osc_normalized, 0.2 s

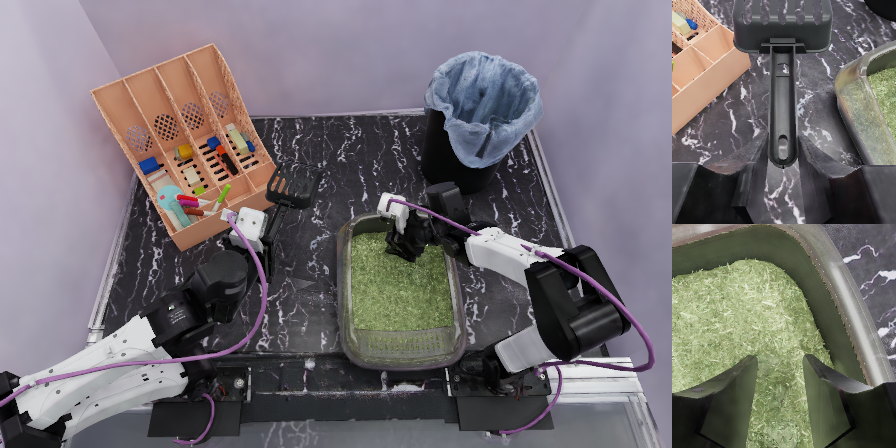R 295 -106 77, 34 73 -60, 93 -34 11, 41. L 218 150 221, 91 -30 -27, -32 -95 -2, 21. Camera -182 6 952, 51 1 -86, -1 -100 -2

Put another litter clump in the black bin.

[0.000, 0.005, 0.007, 0.000, 0.000, 0.000, 0.06, 0.000, 0.000, 0.000, 0.000, 0.000, 0.000, 1.00]
